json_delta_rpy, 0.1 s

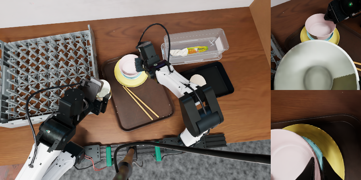R 420 -83 94, 57 24 -79, 17 -97 -17, 8. L 235 97 236, 66 -44 -61, -55 -84 0, 74. Camera 20 -27 906, 29 -2 -96, -10 -100 -1

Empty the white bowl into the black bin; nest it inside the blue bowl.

{"right": {"position": {"x": -0.3, "y": 0.2, "z": -3.4}, "grip": 0.00}, "left": {"grip": 0.37}}
